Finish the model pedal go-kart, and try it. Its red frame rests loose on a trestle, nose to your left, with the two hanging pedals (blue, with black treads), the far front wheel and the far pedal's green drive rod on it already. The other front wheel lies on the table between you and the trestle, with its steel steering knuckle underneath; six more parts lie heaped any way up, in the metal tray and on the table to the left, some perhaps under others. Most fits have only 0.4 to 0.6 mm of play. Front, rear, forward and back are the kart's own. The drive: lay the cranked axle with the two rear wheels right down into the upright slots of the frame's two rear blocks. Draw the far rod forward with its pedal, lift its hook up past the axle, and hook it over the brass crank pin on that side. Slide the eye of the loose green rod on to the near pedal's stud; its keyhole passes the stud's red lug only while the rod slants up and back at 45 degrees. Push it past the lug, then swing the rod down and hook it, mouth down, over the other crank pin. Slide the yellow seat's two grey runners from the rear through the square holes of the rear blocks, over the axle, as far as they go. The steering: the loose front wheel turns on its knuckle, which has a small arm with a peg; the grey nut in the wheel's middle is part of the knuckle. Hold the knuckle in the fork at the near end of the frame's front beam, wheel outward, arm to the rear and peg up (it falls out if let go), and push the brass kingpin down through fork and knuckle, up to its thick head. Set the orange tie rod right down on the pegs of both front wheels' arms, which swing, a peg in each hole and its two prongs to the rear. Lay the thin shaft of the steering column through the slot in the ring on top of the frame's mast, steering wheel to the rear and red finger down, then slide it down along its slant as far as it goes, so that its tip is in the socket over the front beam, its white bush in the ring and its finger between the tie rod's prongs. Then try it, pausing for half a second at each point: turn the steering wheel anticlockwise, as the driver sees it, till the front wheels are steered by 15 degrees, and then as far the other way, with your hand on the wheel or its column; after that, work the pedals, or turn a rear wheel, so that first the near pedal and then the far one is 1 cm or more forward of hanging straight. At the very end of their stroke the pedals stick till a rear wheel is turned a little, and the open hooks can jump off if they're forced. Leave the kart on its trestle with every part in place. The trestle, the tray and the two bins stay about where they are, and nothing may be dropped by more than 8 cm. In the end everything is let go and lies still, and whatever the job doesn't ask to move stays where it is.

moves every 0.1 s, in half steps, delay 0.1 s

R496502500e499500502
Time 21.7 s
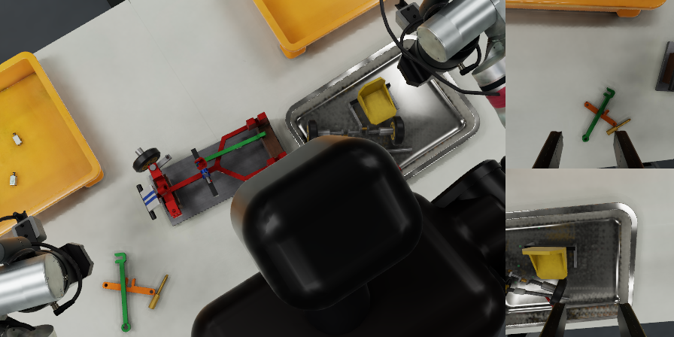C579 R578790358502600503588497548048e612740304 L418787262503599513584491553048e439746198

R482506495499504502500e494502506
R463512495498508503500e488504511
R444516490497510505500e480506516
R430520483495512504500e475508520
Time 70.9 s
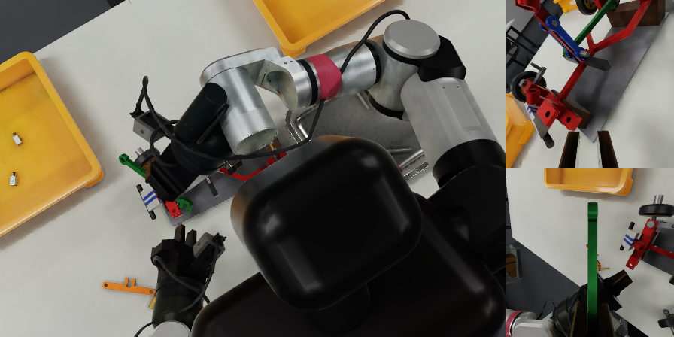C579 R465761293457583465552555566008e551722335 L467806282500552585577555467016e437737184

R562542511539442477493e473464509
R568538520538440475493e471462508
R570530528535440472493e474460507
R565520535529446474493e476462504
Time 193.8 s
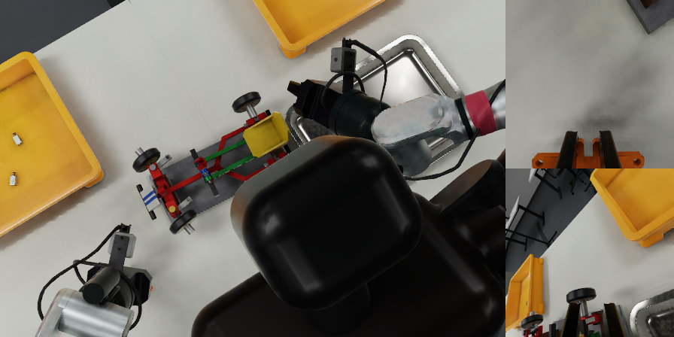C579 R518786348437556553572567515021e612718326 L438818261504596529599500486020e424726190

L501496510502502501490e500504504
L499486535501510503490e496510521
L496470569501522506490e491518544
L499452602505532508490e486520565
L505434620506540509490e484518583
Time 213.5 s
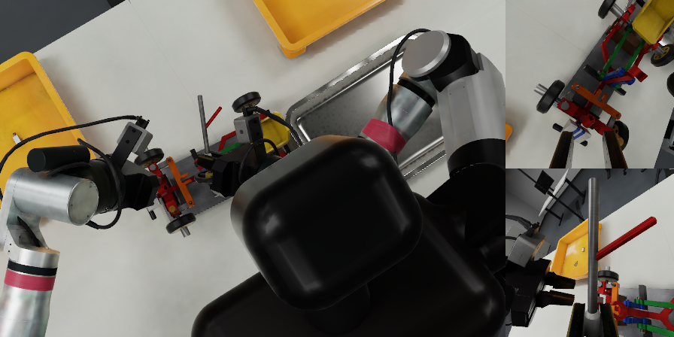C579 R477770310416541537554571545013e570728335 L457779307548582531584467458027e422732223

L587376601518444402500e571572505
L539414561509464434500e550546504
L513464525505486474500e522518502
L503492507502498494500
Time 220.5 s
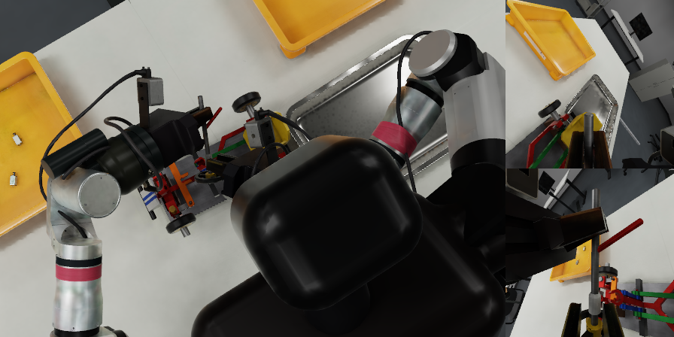C579 R482767308416540537554571545020e573728335 L479761328569541560566430472008e437747227

R507500497
R508500498
R508500498
R507502500
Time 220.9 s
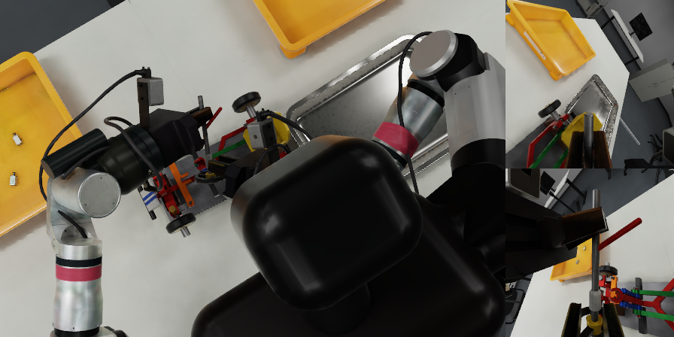C579 R483767308416541537554571545020e573728335 L479761328569541560566430472008e437747227

R504502500
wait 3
R513504520498506496500e515494503
R544512572491524492500e549480508
R585514629484544487500e586460511
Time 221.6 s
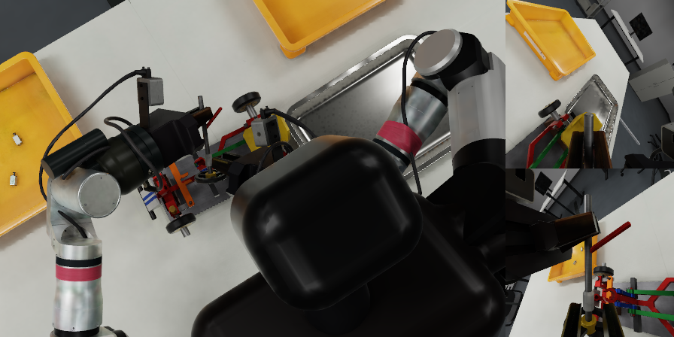C579 R487768313420544541559571539020e579725336 L479761328569541560566430472008e437747227

R622510658485556483500e610440507
R636500650488556485500e609430501
R625490619492548487500e590432494
R585488574495530492500e557452494
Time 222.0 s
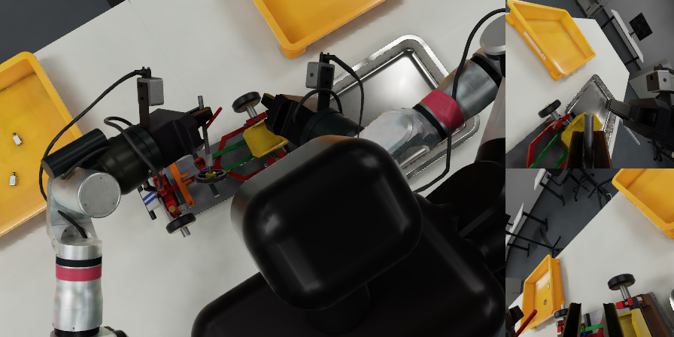C579 R512769342445556562575566507020e596716336 L479761328569541560566430472008e437747227

R535492530499512497500e524478496
R508500505
hold
hold
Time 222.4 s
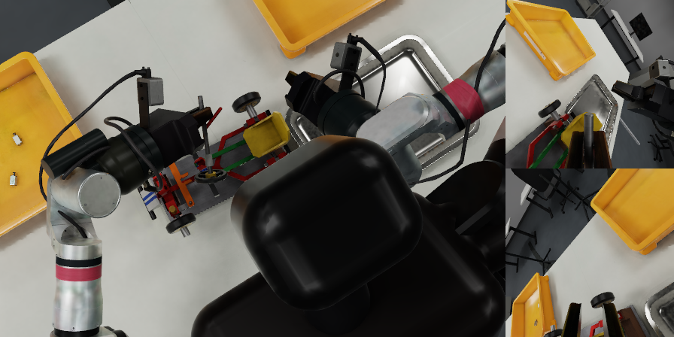C579 R516768346449557564576565503020e601711336 L479761328569541560566430472008e437747227

hold
R500526500496498495500e494502501
R504578505489494484500e484506506
R510612514486492474500e475506510
R512592515488494478500e477506509
R505540508495498490500e488502504
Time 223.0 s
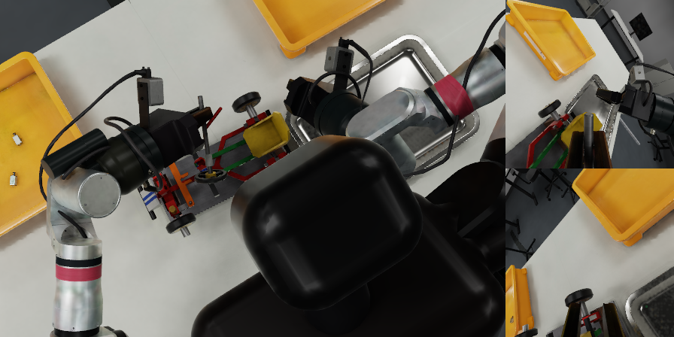C579 R518786347455569557584554501020e598712337 L479761328569541560566430472008e437747227

R499506502
hold
hold
hold
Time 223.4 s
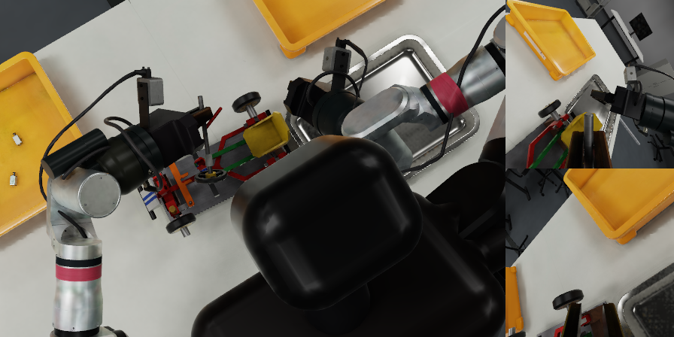C579 R518786348456570557585553501020e597712337 L479761328569541560566430472008e434744229

L490496493492506509493e477480514
L453486477468512531493e433432538
L407470466453510551493e405388551
L401460476464502548493e425396539
L446476491486498525493e466448516
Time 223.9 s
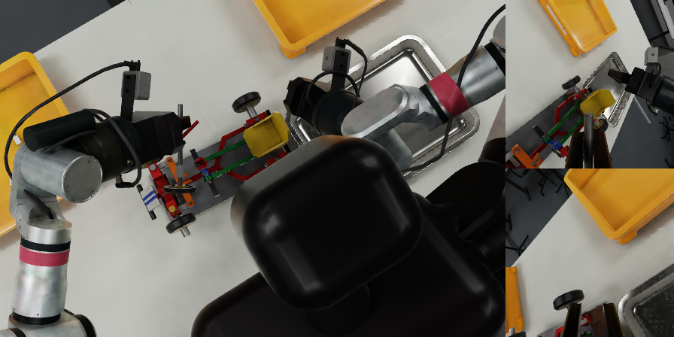C579 R518786348456570557585553501020e597712337 L465756323557571542581444485008e425733234

L488496500498500506493
L503504499
L501504498
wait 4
L500500500476468482493
L500500500453438465493
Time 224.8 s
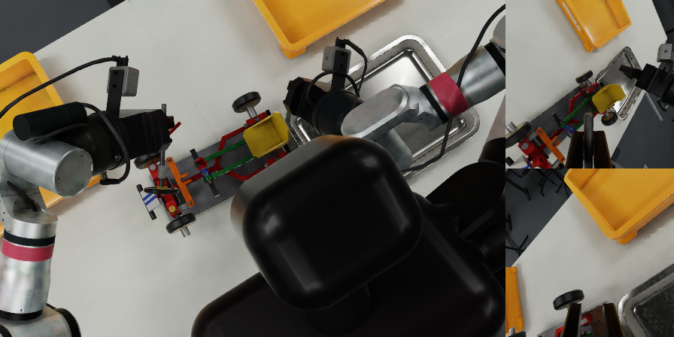C579 R518786348456570557585553501020e597712337 L463756322555573541581441498008e422728235

L500500500447428461493
L500500500445428460493
L502498501448428459493
L501498503448428459493
